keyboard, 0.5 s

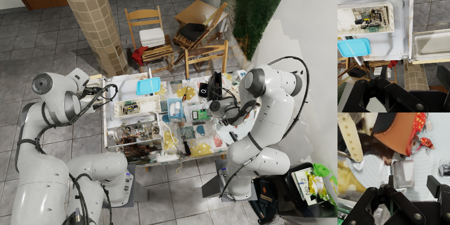R 405 1253 597, 41 90 15, 38 -2 -93, 65. L -400 737 507, 0 87 49, -100 3 -6, 88. Camera 1330, -2 88 47, 100 2 0

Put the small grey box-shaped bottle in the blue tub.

R> x1
